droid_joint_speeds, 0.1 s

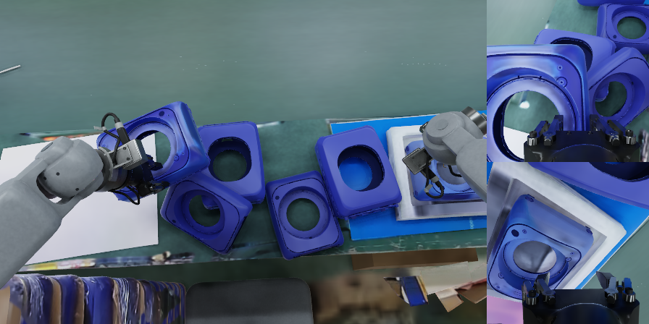R joints -91 -48 33 99 7 -1 -48, 508 -501 133, 28 -41 -87, 85 53 2, 72. L joints 88 37 -59 -111 -76 36 41, 442 178 188, 20 -35 -91, -94 -33 -8, 34. Camera 182 14 1045, 32 -2 -95, -5 -100 0

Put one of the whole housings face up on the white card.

[0.28, 0.09, -0.17, 0.30, -0.34, 0.14, 0.23, 0.16, -0.44, 0.11, 0.68, -0.01, -0.40, -0.01, -0.26, 1.00]
